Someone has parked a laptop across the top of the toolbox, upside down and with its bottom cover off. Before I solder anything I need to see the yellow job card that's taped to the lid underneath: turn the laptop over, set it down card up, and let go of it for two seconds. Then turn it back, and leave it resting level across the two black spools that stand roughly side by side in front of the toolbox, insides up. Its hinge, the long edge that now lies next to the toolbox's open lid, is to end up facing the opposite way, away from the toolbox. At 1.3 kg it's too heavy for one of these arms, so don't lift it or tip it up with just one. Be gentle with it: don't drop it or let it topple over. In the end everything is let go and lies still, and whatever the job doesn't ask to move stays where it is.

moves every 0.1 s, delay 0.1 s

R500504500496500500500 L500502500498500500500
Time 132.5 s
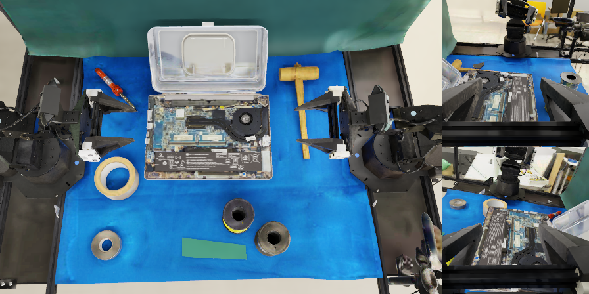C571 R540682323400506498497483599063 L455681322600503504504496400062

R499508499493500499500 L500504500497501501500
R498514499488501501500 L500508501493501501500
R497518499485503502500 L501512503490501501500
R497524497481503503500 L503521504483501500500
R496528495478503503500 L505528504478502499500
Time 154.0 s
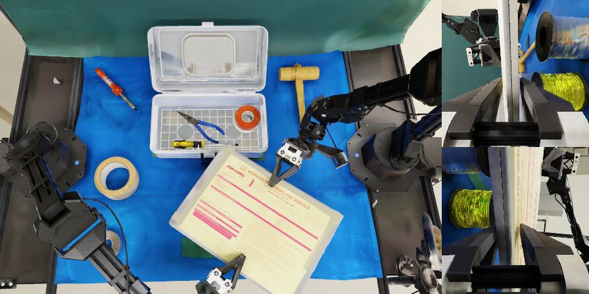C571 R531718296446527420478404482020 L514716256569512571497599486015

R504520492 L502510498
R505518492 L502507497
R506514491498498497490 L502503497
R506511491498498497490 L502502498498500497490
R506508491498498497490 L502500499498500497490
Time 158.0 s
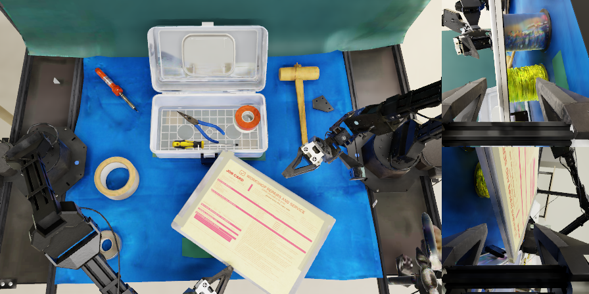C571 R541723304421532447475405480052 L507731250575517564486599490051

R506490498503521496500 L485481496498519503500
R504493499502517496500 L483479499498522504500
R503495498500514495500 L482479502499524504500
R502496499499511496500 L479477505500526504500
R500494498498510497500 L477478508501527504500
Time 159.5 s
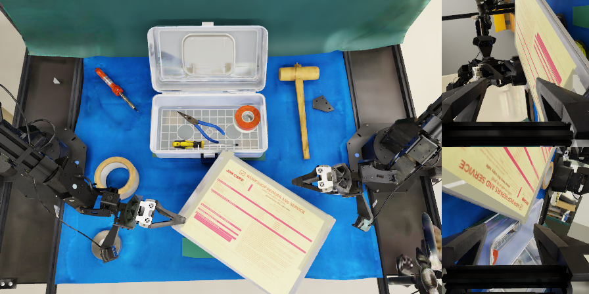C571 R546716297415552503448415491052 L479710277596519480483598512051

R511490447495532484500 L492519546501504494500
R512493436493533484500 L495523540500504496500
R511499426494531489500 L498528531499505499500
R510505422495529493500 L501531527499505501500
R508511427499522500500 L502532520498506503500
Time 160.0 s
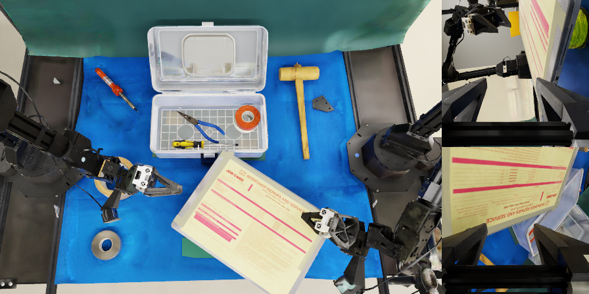C571 R550715277436569535434428521052 L478714293596510474493599511051

R506513434502517505500 L503532516498506505500
R503513449504512508500 L503529511498507505500
R501511459506509510500 L505525509498507505500
R498508472505506509500 L505521506498506504500
R496504480504504508500 L505518504499504504500
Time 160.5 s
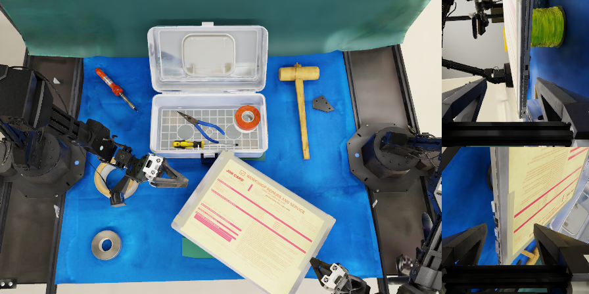C571 R555724251445562556446422533052 L480725300592513463490599508051

R495498487502502506500 L502513501499502503500
R495494492500501504500 L499510501
R495492494498500503500 L498508501
R496491494497499503500 L498506502
R496491494497499503500 L498506502
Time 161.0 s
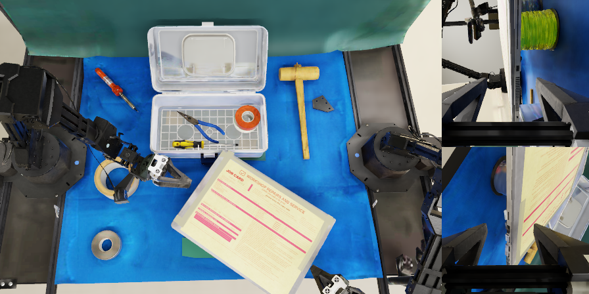C571 R555727249444556561450418530052 L482727300591514460489599508051

R496491494497499503500 L498506502
R497493496497499502500 L498505502
R498494497 L498503502
R498494498 L499502501
R499495499 L498502501
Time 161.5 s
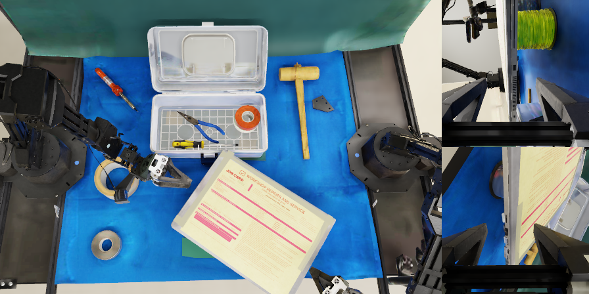C571 R554726247443556560452418531052 L482728300591514461488599508051

R499496499 L498501500
R500498500
hold
hold
hold
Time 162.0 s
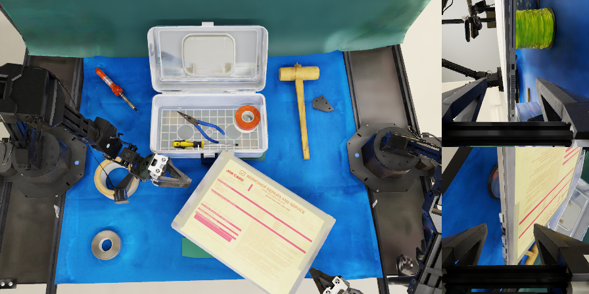C571 R554725247442557559452418532052 L481728301591515461487599507051

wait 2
R495505506 L508501496
R490511512 L516502493
R484516519 L524503489
R480519524 L528503485
R482516523 L524503486500501499489
R486513519 L519503489500501499489
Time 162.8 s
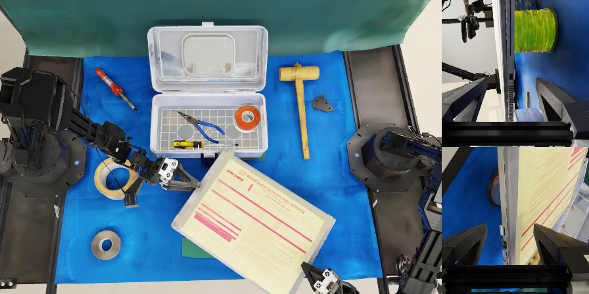C571 R550730251442557557452418532052 L488730298591515461486599507049

R491508512501502500490 L513500493500501499483
R495505509502502500490 L508499496500501500489
R497504508502501499486 L505499497500501500486
R498504507502501499491 L504498497500501499491
R498504507501501499487 L504498497501500499486
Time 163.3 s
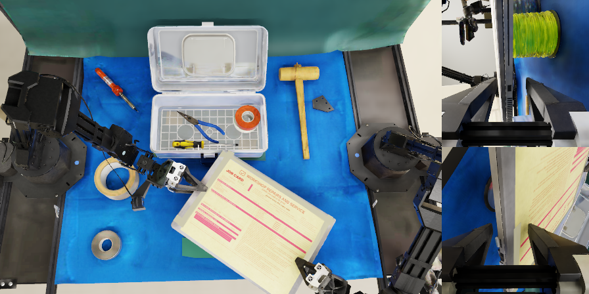C571 R547731253442557558452418533038 L492731297591515461486599507027

R499505507502501499490 L504500496501501499490
R499507507502501498468 L502501497501501500479
R500507506502501498471 L501503497501501501482
R500500505501501498471 L501498498501500501485
R499494505502501499471 L501492498501500501485
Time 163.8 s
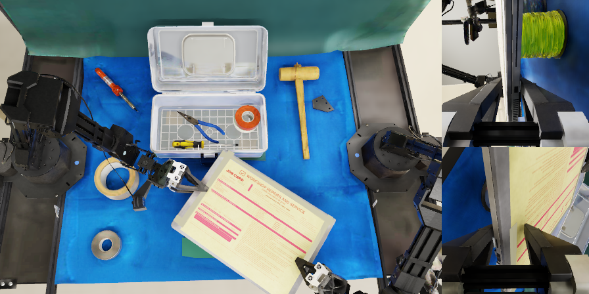C571 R546731254441557558453418533030 L492729296591514461488599507016

R499483506501501499490 L501483498500500502485
R499472505499501500490 L501471498498501501490
R498462505493501506490 L499462498491501504490
R497456505487501511490 L499457498486500507490
R495455507485500518490 L497456498481499508490
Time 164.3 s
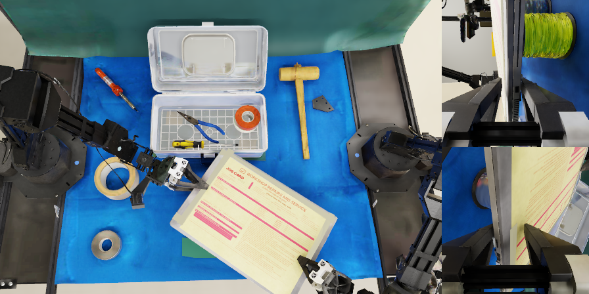C571 R547724254440557555456418537030 L492723297590519461479598500017

R494454510485500524490 L495456499479498508490
R492453514486500530490 L492455499477496507490
R489451517487501533473 L491453500475494507490
R488452521487502534475 L489454500474492506490
R487452524488503535477 L488456500474490505490
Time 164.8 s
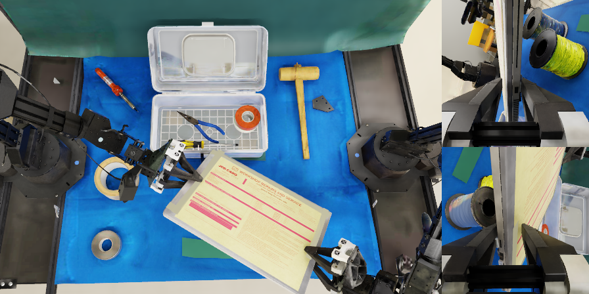C571 R545707259422545543487420559023 L488710297590521461464585462016

R487453529486505534479 L486457497472489504490
R487454531484506533481 L485457496470488504490
R487459533479503528483 L486458497469486504490
R487464535477501524486 L487458499468485503490
R487469536474497518486 L488463497466486503490
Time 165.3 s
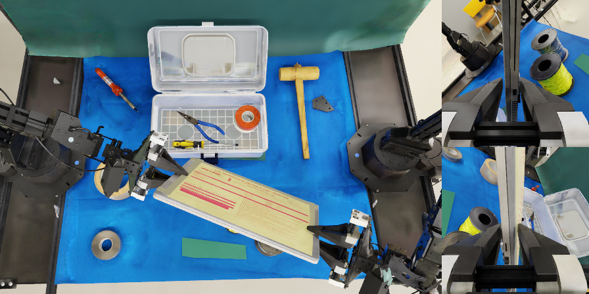C571 R543692269410521538521445581016 L481699297594519471466556425015

R488472535472493515486 L489467495465487503490
R490478533471491513490 L493471492465487502490
R492482530470491512490 L496473491465487500490
R494489527470492510490 L500477490465487499490
R495493524470492509490 L504479490465486497490
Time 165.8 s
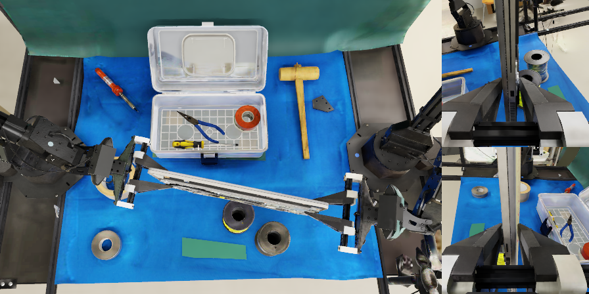C571 R542684280403520514513495599015 L475693293597517483481508402015

R499500518470493507490 L509484488465487496490
R502506513470493506490 L513487485466487495490
R505512507470494505490 L517491484467488494490
R507516503471495504490 L520494484467488494490
R509522499471498502490 L522499484467487494490
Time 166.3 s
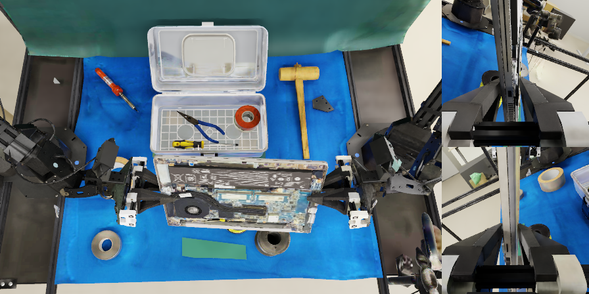C571 R544686286402518495503543590015 L476696288599513493499460408015

R511526496471499500490 L523503483468487495490
R511531493471500498490 L524507485468488496490
R512536491472501497490 L524510486468488497490
R511537490473501497490 L522514491469489498490
R510538488475500497490 L521516496471489498490
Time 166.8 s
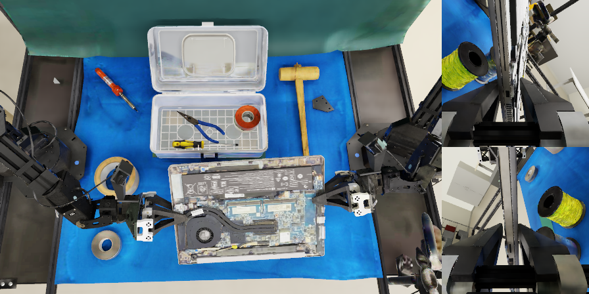C571 R550701286402517486508586550016 L483707277599513503513417446015

R508534488478499498490 L518517501474491499490
R507533490481499498490 L516516504477493499490
R505530492484498499490 L514514506481494499490
R504529493487498499490 L513512507483495498490
R503525494489498500490 L512510509486496498490
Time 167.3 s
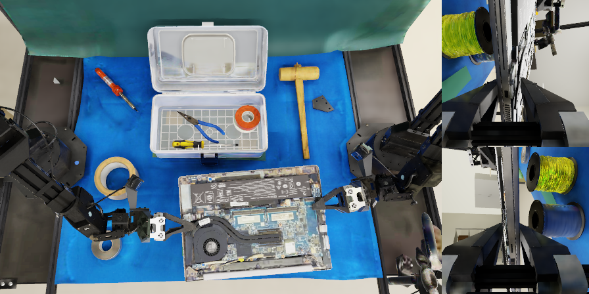C571 R553715284403517482514598514016 L486718273598517504518403484017

R503523495490499500490 L511508510487496497490
R502520496495498501490 L510507511492496497490
R502519498499498501490 L510507513496496497490
R501516498 L509505513499496497490
R501514498503499501490 L509504513500496498490
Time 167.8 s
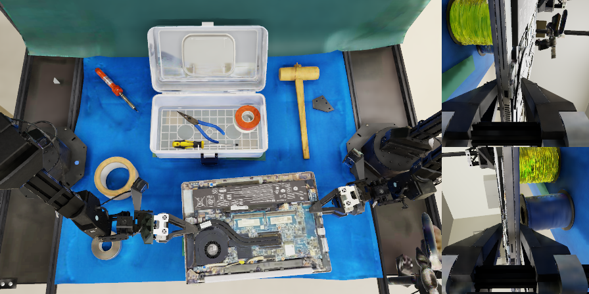C571 R553723283403515480516599499017 L487725272598518501518402500017

R501512499503499501490 L509502514501496498490
R501510498502498501490 L509501513501496497490
R501509497502498502490 L509502512501496497490
R501508497502499502490 L509502512501496497490
R501507497502499502490 L509502511500497497490
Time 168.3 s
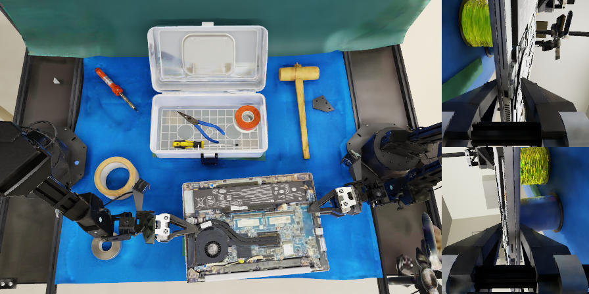C571 R553728284403516480516599499017 L487730273598518502518402500017

R501506496 L509501511500496497490
R501505496 L508501512501496498490
R501503497 L508501511501497500490
R501503496502498500490 L508501511501497500490
R500503497503498500490 L508501511501497500490
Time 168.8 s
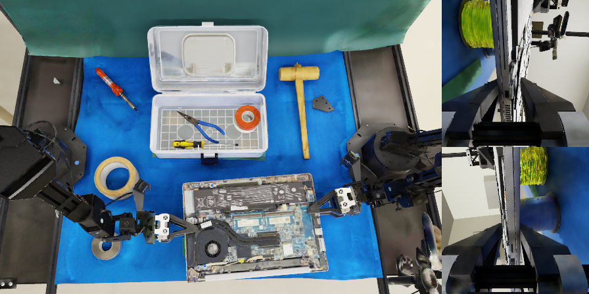C571 R553729284403515480515599499017 L487730273599515502515401500016

R501503497503498500490 L508501512501496500490
R501503497 L508502512501497501490
R501503497 L508501511501497500490
R500503497 L508501511501497500490
R501503497 L508501511501497500490
R501503497 L508502511501497500490
R500503497 L508501512501496500490
R500503497 L508501512501496500490
R501503497 L508501511501497501490
R501503497502498500537 L508501511501497501537
R501503497502498500537 L508501511501497500537
R501503499503499500529 L507500510501497500529
R501502503503501500509 L503499502501499500510
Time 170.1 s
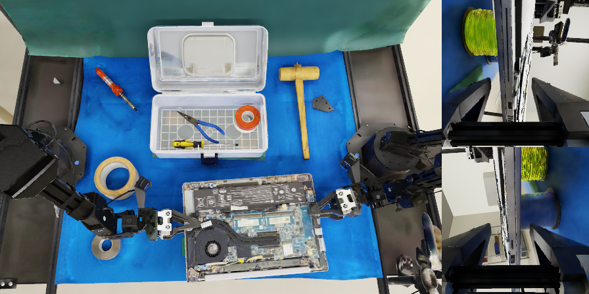C571 R554729282404515478515599499043 L488731276599516504516401501042

R502501503 L500498499
R503501502 L499498499
R508499502 L493497498
R513498504 L487497498
R519497505 L480495497
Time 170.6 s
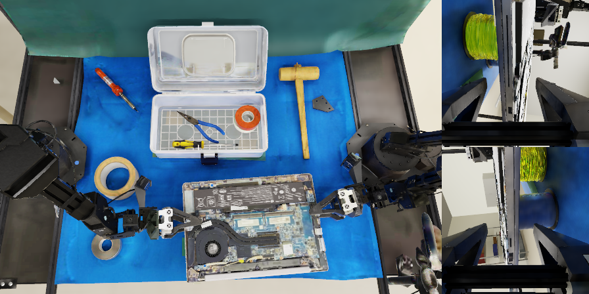C571 R555730282403515479515599501052 L488731277598516507516401501051

R522495507 L476492496
R523490508 L472491497
R522486509 L469490498
R515482509 L473491499
R509479508 L478491498
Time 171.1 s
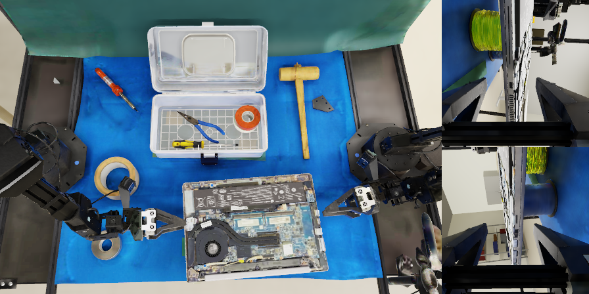C571 R564726283403514478514599501052 L478729276599516506516401501051

R503482507 L484493500
R502485506 L489494501
R501492504 L493496500
R501497503 L495497500
R500500503 L496498500
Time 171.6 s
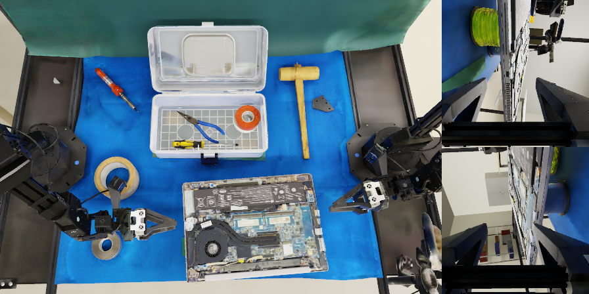C571 R566719285403514479514599500052 L474727276599516506516401501051

R500501502 L496497499
L497497499
R500501502 L497497499
L497499500
L498500500
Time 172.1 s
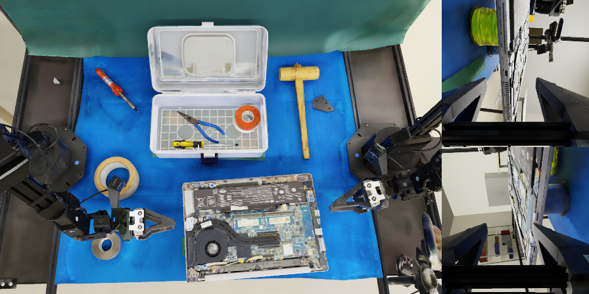C571 R566719285403514479514599500052 L473727276599516506516401501051

hold
hold
hold
hold
hold
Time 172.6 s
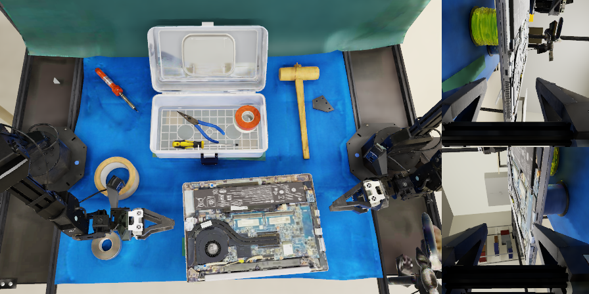C571 R566719285403514479514599501052 L472726276599515506515401500051

hold
hold
hold
hold
hold
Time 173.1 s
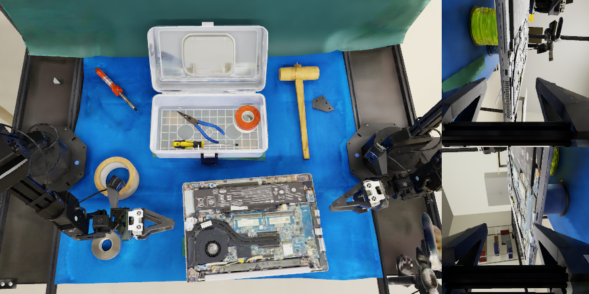C571 R566719285403514479514599501052 L472726276599515506515401500051

hold
hold
hold
hold
hold
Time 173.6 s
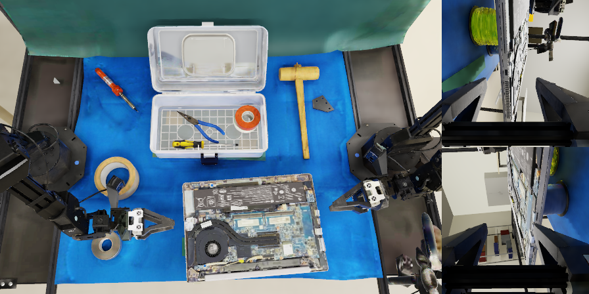C571 R566719285403514479514599501052 L472726276599515506515401500051

done
